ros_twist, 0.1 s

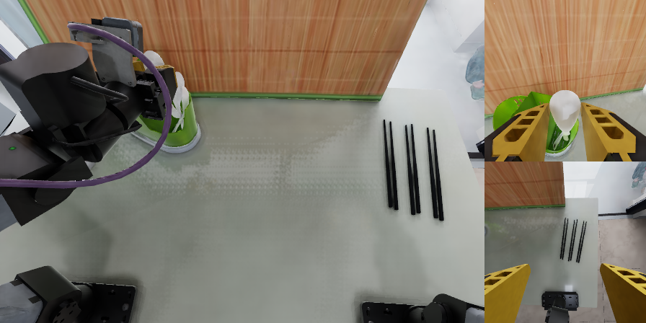R 277 -351 312, 45 2 -89, 0 -100 -3, 93. L 368 171 247, 95 -17 -27, -17 -99 1, 38. Camera 61 -4 543, 43 5 -90, 6 -100 -3

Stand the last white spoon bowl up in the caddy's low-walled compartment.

right_twist: {linear: {x: 0.000, y: 0.000, z: 0.000}, angular: {x: 0.00, y: 0.00, z: 0.00}}
right_gripper: {position: 0.093}
left_twist: {linear: {x: 0.023, y: -0.010, z: -0.116}, angular: {x: 0.11, y: 0.26, z: 0.01}}
left_gripper: {position: 0.016}
